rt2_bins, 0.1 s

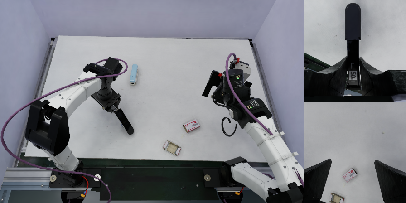R 286 -255 219, 81 -8 -58, -23 -95 -20, 94. L 271 173 103, 13 10 -99, 72 -70 2, 23. Camera -175 12 948, 49 -1 -87, 0 -100 1

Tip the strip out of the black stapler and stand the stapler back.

0 128 128 128 128 128 128 0 124 124 131 129 128 128 255
